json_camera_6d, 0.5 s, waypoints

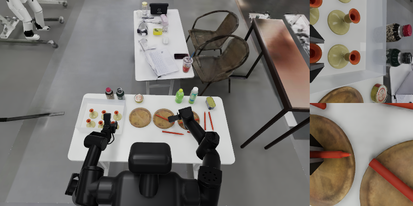R 248 143 1474, 21 37 91, -22 -88 41, 11. L -311 148 1394, 1 -29 96, 100 4 0, 33. Camera 1338, 2 -55 -84
{"right": {"position": [0.248, 0.143, 1.474], "rotation": [-0.953, 0.285, 0.102, -0.220, -0.885, 0.411], "gripper": 0.011}, "left": {"position": [-0.311, 0.148, 1.394], "rotation": [0.039, -0.956, -0.290, 0.999, 0.040, 0.001], "gripper": 0.033}}

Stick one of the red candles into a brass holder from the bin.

{"right": {"position": [0.214, 0.116, 1.415], "rotation": [-0.984, 0.112, -0.136, -0.159, -0.899, 0.408], "gripper": 0.000}, "left": {"position": [-0.294, 0.090, 1.299], "rotation": [0.118, -0.949, -0.291, 0.988, 0.143, -0.066], "gripper": 0.020}}
